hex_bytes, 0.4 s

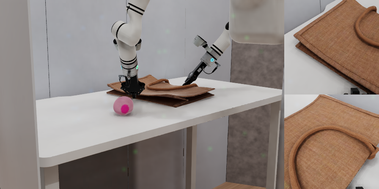R 181 302 1701, -64 77 2, 2 -1 100, 0. L -31 300 1486, 7 77 64, 99 0 -11, 0. Camera 322, 0 19 98, 100 0 0

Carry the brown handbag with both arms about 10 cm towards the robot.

856781845800800800FFF85286484E800800800FFF
